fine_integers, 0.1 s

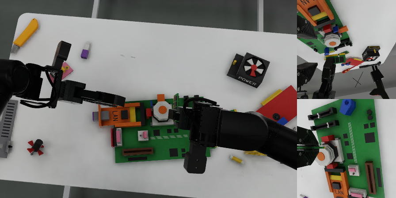R 423 -14 124, 34 27 -90, -9 96 25, 9. L 428 156 167, 3 -88 -47, -20 -47 86, 49. Camera 128 38 1158, 31 3 -95, 10 -99 0
42276,-1404,12440,-583,27626,3789,901,42789,15622,16742,20555,-1914,1568,4936

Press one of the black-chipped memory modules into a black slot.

43666,-4783,12347,-1176,27969,2628,0,42788,15610,16747,20559,-1926,1589,5026
